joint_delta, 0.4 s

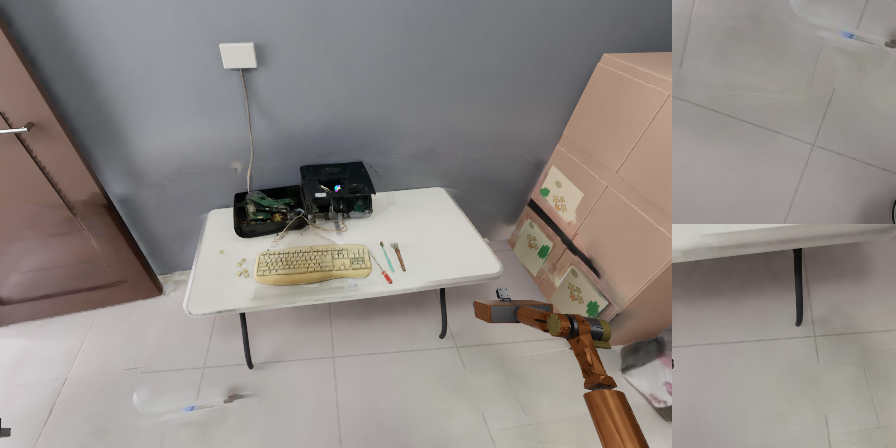R joints 116 -87 -68 -79 11 53 -8, 699 -443 173, 67 -1 -74, 1 -100 2, 84. L joints 115 34 -65 -101 -11 33 -90, 346 739 187, 28 13 -95, 42 -91 0, 84. Base. Head 0 41. Camera 164 2 960, 75 1 -67, 1 -100 0

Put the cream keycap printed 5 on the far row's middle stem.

B520495493
